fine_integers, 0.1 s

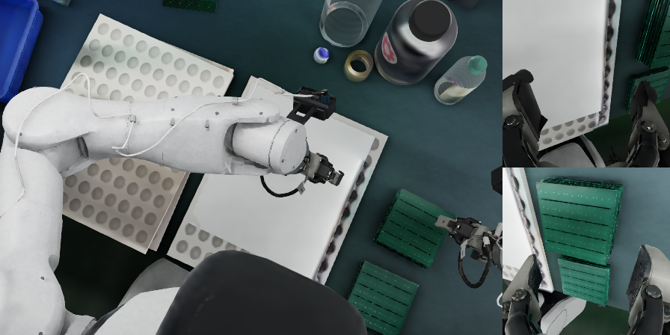R 384 -295 138, 14 32 -94, -3 -94 -33, 84. L 383 -19 133, 12 -38 -92, -2 -93 38, 84. Camera 181 18 1255, 14 6 -99, 41 -91 0
38396,-29483,13778,-28003,723,-1890,8418,38326,-1861,13349,27509,-12,1677,8430

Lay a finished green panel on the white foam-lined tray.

38100,-29336,12880,-27901,670,-1467,6712,38249,-5214,12540,27564,-184,1282,6697
